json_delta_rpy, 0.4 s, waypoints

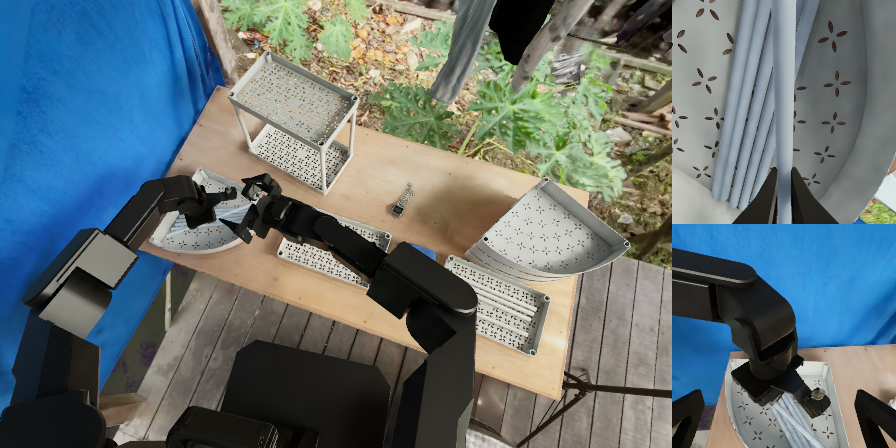R 460 198 268, 20 95 -22, 98 -20 0, 98. L 466 329 75, 1 -1 -100, -83 -55 0, 8. Camera 191 -90 1026, 33 8 -94, 21 -98 -1

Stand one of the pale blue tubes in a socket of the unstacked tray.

{"right": {"position": {"x": 0.1, "y": -0.1, "z": 0.2}, "grip": 1.00}, "left": {"position": {"x": 30.0, "y": 25.2, "z": 61.0}, "rotation": {"roll": -13.7, "pitch": -20.4, "yaw": 15.4}, "grip": 0.00}}
